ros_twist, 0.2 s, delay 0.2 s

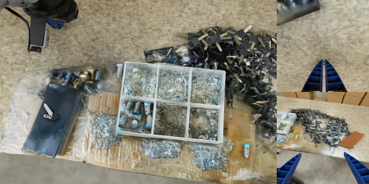R 242 -412 188, 75 31 -59, 40 -91 3, 102. L 476 355 26, 0 0 -100, -22 98 0, 5. Camera 146 59 875, 27 5 -96, 34 -94 5

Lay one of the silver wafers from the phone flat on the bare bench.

right_twist: {linear: {x: 0.000, y: 0.000, z: 0.000}, angular: {x: 0.00, y: 0.00, z: 0.00}}
right_gripper: {position: 0.102}
left_twist: {linear: {x: -0.002, y: 0.002, z: -0.016}, angular: {x: 0.00, y: 0.00, z: 0.00}}
left_gripper: {position: 0.000}
